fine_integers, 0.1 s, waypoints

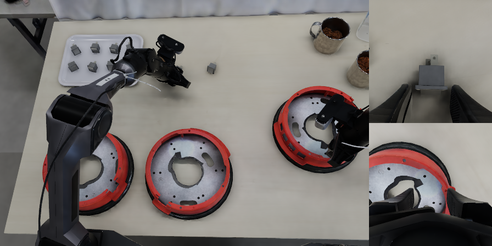R 257 -299 120, 1 8 -100, -78 62 4, 50. L 505 119 18, 37 -24 -90, -54 -84 0, 37. Camera 0 1 853, 38 8 -92, 6 -100 -7
25714,-29879,12024,-13394,27862,1032,4968,50548,11879,1755,28244,-8271,6608,3651

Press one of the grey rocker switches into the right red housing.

26240,-31135,11936,-9410,29760,1136,5004,50548,11848,1768,28230,-8316,6594,3584
